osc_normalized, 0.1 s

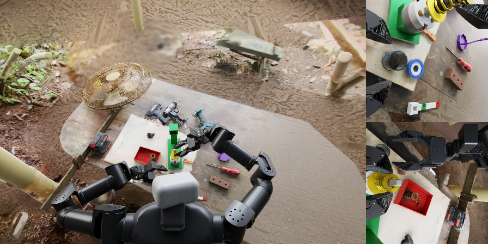R 452 4 161, -13 76 -64, 98 18 1, 33. L 341 51 45, 14 -76 -63, -99 -17 -1, 67. Camera -123 -17 1357, 55 -2 -83, 0 -100 2

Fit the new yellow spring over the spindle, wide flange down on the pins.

[0.000, -0.003, -0.010, 0.000, 0.000, 0.000, 1.00, 0.000, 0.000, 0.000, 0.000, 0.000, 0.000, -0.47]
